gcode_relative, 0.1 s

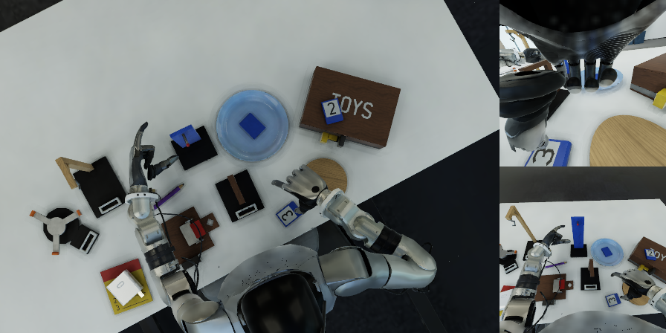R 163 -117 64, -8 39 -92, -96 -28 -4, 71, tips -13 -49 139, -15 -136 134, 5 -76 88, 19 -80 86, 30 -85 75. L 385 106 96, 26 -95 -19, 96 27 -3, 85, tips -13 48 137, -14 151 127, 7 79 84, 22 81 85, 36 82 77. Camera 183 -22 1339, 6 -3 -100, -40 -92 0

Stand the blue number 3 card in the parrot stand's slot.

T1 G91 G1 X-6.4 Y-1.2 Z-2.9 A-1.2 B0.1 C1.1 S68.7
